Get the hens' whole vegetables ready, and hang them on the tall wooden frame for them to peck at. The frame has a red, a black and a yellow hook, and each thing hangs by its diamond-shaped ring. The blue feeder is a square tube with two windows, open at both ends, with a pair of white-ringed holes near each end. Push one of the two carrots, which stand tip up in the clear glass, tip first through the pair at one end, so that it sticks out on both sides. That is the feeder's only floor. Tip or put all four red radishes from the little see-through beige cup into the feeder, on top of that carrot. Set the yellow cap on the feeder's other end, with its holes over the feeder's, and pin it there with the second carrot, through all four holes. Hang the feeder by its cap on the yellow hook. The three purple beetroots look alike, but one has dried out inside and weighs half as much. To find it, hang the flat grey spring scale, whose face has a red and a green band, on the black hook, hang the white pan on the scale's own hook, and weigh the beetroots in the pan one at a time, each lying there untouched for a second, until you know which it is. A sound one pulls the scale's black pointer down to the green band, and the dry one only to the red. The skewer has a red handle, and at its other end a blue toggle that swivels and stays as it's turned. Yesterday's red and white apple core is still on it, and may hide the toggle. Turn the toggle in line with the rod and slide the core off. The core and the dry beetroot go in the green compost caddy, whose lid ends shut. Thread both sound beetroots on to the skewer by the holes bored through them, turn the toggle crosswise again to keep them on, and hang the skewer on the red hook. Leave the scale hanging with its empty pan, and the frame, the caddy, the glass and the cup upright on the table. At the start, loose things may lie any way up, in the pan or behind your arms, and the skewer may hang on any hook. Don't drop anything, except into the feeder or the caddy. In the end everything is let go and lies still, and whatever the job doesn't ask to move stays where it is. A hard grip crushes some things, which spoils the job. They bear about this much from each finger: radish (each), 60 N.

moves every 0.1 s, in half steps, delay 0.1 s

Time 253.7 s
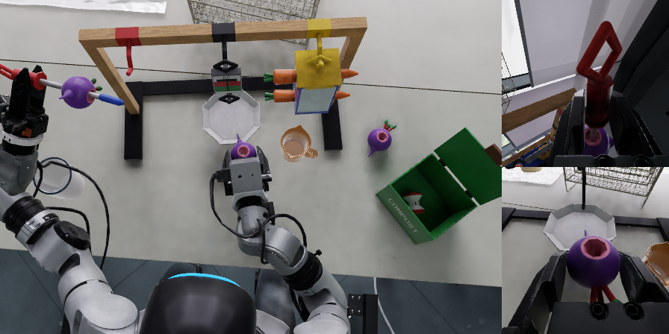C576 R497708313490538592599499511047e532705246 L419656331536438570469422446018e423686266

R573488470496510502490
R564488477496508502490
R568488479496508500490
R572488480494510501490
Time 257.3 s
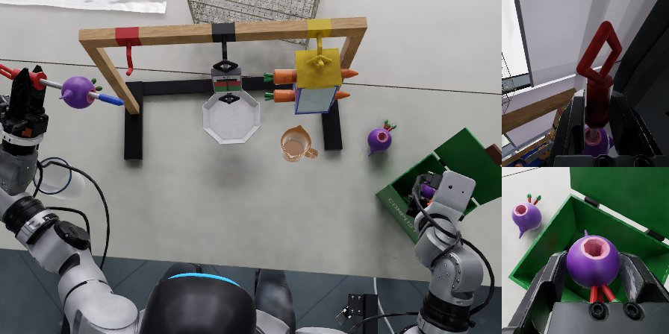C576 R581708294528571564591501459048e563683227 L419656331536438570470422446018e423686266

R512494495500504498517
R510494497
R506496497
R504498500
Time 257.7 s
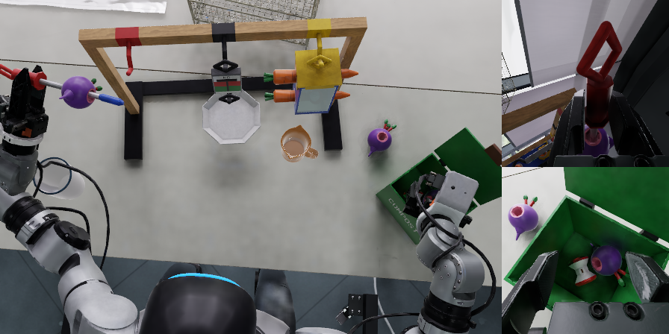C576 R582708293529571564591501458066e563682226 L419656331536438570470422446018e423686266

hold
hold
hold
hold
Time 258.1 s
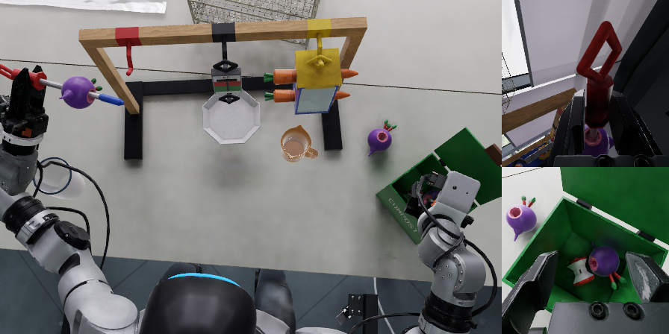C576 R583708293530571564590501457066e564682226 L419656331536438570470422446018e423686266

hold
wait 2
R498492498
R498484496
R495468494506502497500
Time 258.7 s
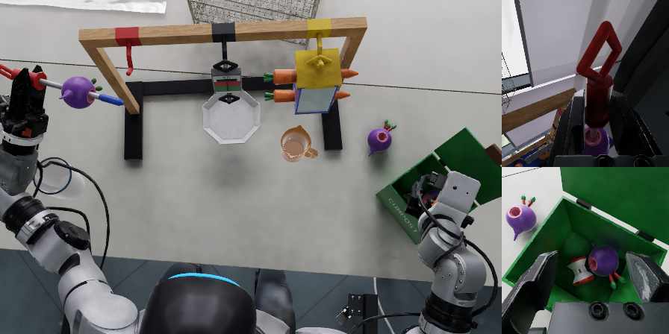C576 R583707293530571563591500457066e564682226 L419656331536438570470422446018e423686266

R493458495508504495500
R494448497515510490500
R496448496519514486500
R500448502526520481496
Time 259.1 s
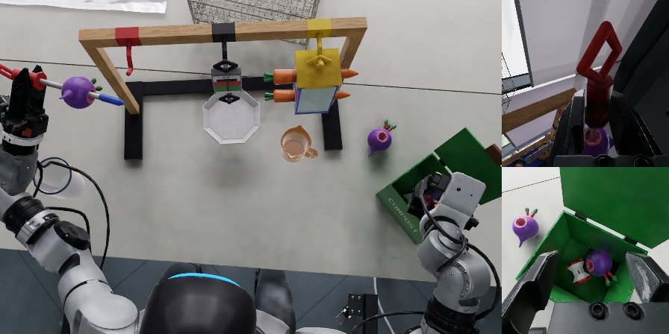C576 R583700292536566566588498453066e564682226 L419656331536438570470422446018e423686266

R505452506528524479500
R511454507530526477500
R517454508529528473500
R517456510529528473500
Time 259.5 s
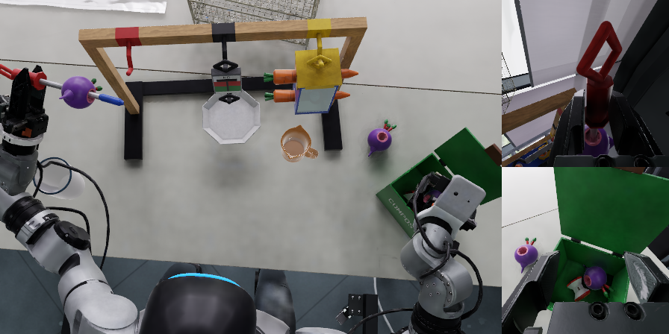C576 R584692293553550569581496441063e562686226 L419656331536438570470422446018e423686266

R519454512529528473500
R521452512530530475500
R521452512529530473500
R519456510526526475500
